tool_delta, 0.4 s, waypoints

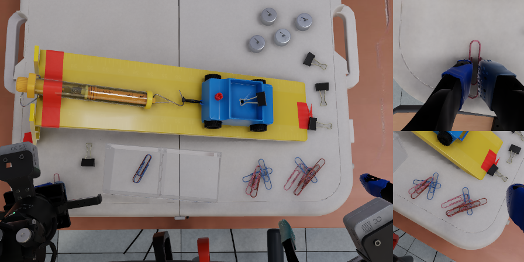R 141 495 -11, -37 62 70, 88 -3 48, 99. L -227 626 11, -4 93 37, 99 -2 16, 8. Camera 638, -2 99 16, 100 2 0

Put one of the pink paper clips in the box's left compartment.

R500500500500500500499 L486514497497498509498
